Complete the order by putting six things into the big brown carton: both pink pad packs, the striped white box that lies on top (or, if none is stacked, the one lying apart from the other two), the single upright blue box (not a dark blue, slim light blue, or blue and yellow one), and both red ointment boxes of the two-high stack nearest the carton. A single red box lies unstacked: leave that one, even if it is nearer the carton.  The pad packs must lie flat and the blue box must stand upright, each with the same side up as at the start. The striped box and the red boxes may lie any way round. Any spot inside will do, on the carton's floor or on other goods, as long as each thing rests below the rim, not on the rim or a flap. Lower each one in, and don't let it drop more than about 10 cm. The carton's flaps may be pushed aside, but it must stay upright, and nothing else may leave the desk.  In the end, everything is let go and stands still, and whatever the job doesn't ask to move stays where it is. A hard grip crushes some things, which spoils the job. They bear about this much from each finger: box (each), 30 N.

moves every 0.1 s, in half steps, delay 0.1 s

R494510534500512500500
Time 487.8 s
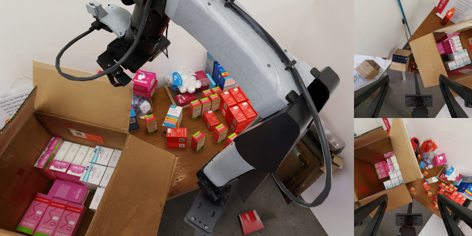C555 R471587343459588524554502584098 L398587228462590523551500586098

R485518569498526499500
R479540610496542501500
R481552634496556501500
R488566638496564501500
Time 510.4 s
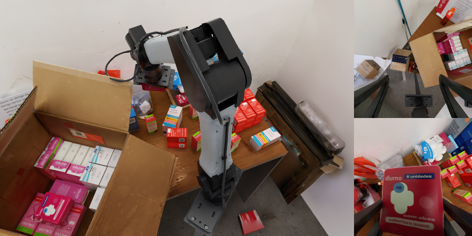C555 R480644389497589546599509490082 L398587227462590523551500586098

R560414381503454503500
R558418383503454503500
R543422377504452506500
R531428373506450506500
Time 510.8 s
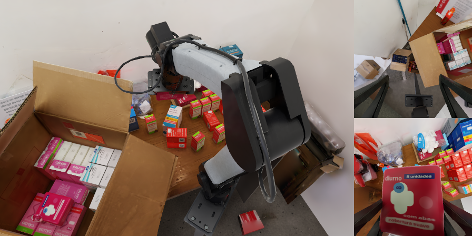C555 R494629365489590542599507512082 L398587227462590523551500586098

R498438365506446506500
R471446362505446508500
R437462375505450510500
R421474390503458510500
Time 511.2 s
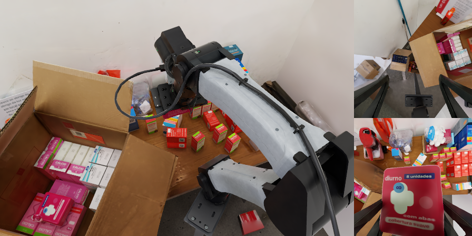C555 R492620341476589538591507541082 L398587227462590523551500586098

R404496406498470506500
R399510421498482499500
R389506430501490503500
R378500432504494506500
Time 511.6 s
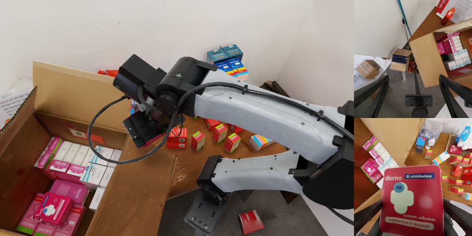C555 R475624323471592527577506563082 L398587227462590523551500586098

R370486431506492513500
R365478432508492518500
R362490435507488515500
R362502435506484513500
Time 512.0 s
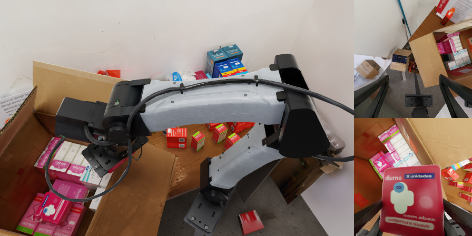C555 R453627310467591525569505572082 L398587227462590523551500586098

R363522444506478513500
R364534446504474512500
R373554458505470510500
R375568463504464508500
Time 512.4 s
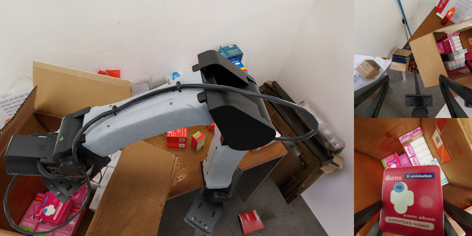C555 R434635301462590523561506579082 L398587227462590523551500586098

R385584471502462505500
R390592475501458504500
R395594479500458506500
R398594482498458506500
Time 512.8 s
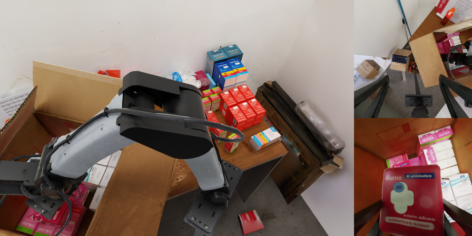C555 R414657297457589516544505590082 L398587227462590523551500586098

R410582489498464506500
R421570490498470506500
R440550491498476506500
R450536492497482508500
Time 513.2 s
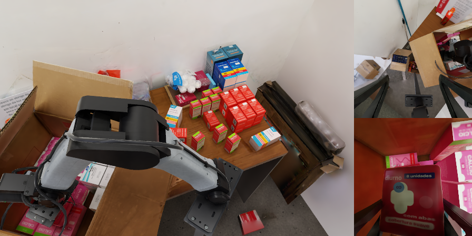C555 R405673296457590511531504595082 L398587227462590523551500586098

R459530496497488509500
R462528499497490509500
R469526497497494508500
R473520499497496508500
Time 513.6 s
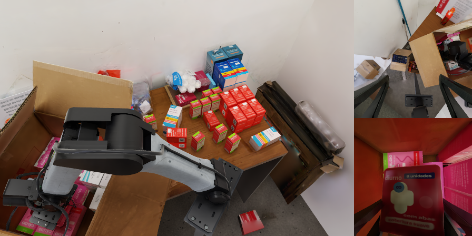C555 R402682295457590508526504596082 L398587227462590523551500586098

R473504499497496509500
R481502499496496505500
R485500499
R487500500
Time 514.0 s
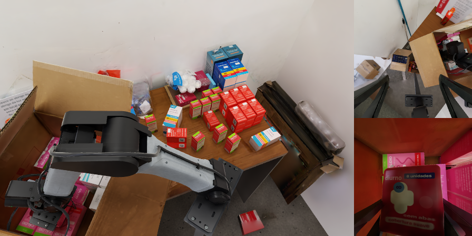C555 R400683295454589508525504597082 L398587227462590523551500586098

R487500500
R487500500
R489500500
R494500500
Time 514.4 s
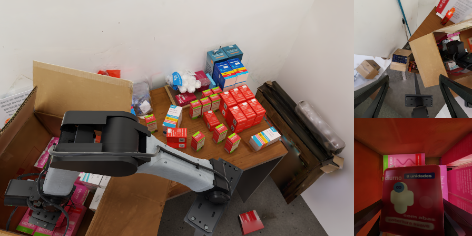C555 R399683295454588507525506597082 L398587227462590523551500586098

R496498499
hold
hold
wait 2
R503490503502502501516
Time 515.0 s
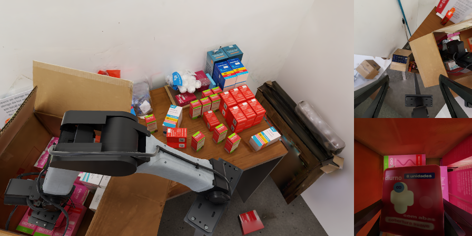C555 R399683295454588506524506597082 L398587227462590523551500586098

R507480505502504501516
R508480503501504503510
R508482503
R516446504
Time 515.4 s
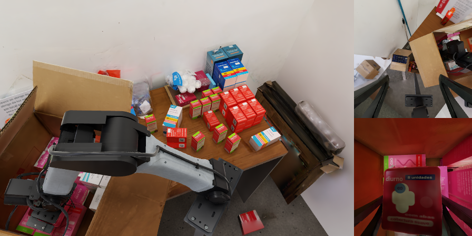C555 R399683295454588506524506597097 L398587227462590523551500586098

R525412503
R543368505501510503500
R546334508501516509500
R564332517503528510500
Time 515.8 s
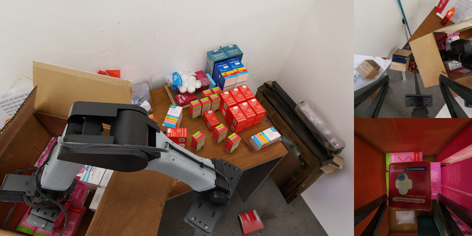C555 R404673295457590507525505597098 L398587227462590523551500586098

R581348523503538510500
R595366530504544506500
R602374535505548504500
R609382540504550506500
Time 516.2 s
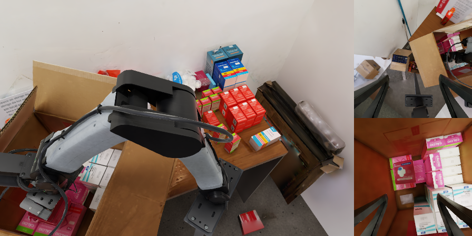C555 R418648300459590515542504591098 L398587227462590523551500586098

R614388544505552508500
R626410552505554508500
R633430561506556506500
R643456569507554505500
